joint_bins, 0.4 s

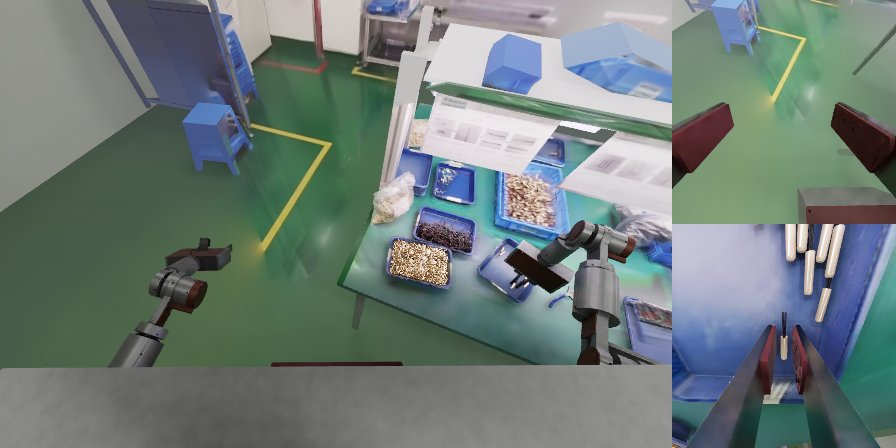R joints 119 -69 -67 -57 6 91 18, 446 -602 17, 0 1 -100, -74 -67 -1, 13. L joints -81 -90 104 -100 15 45 -19, 549 406 78, 73 -1 -68, 0 -100 2, 84. Torso joints 193. Base. Camera 62 2 886, 59 0 -81, 0 -100 0

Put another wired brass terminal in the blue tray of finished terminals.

128 128 128 112 128 144 129 36 128 128 128 128 128 128 128 255 128 128 128 128
